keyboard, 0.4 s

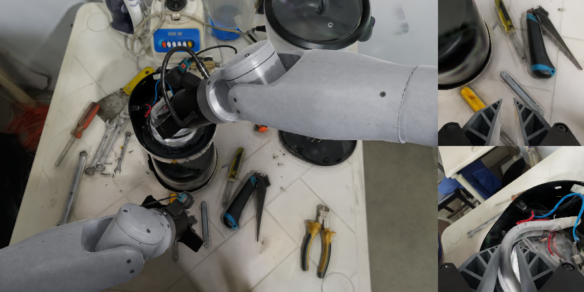R -107 638 307, -65 74 14, 54 34 77, 14. L -65 814 162, 28 89 35, 78 0 -63, 11. Camera 909, 0 93 37, 100 0 0

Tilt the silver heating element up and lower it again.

R> f18 s7 i14 q1 l1 x7 L> x1
